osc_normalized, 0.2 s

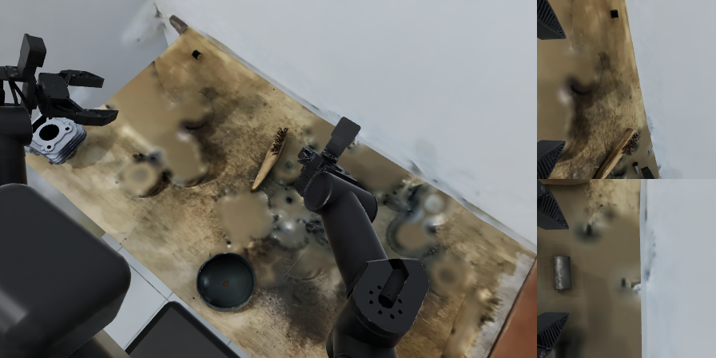R 629 -16 56, 56 16 -81, 10 -99 -13, 89. L 373 436 212, 75 -33 -58, -38 -92 3, 103. Camera 154 -207 952, 34 28 -90, 63 -77 0

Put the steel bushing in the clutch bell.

[-0.001, 0.000, 0.000, 0.000, 0.000, 0.000, -0.74, 0.000, 0.000, 0.000, 0.000, 0.000, 0.000, -1.00]
